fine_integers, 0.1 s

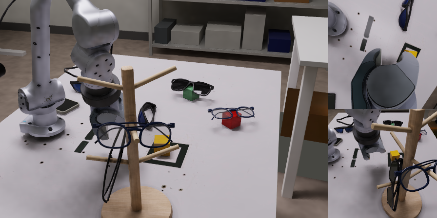R 226 -61 83, -4 38 -92, 94 33 9, 63. Camera 547 -857 594, -20 86 -48, 97 23 0
22612,-6063,8315,-16240,-23400,-4305,6264

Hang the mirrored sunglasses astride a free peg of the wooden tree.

23038,-3521,7460,-15226,-23716,-1490,6308
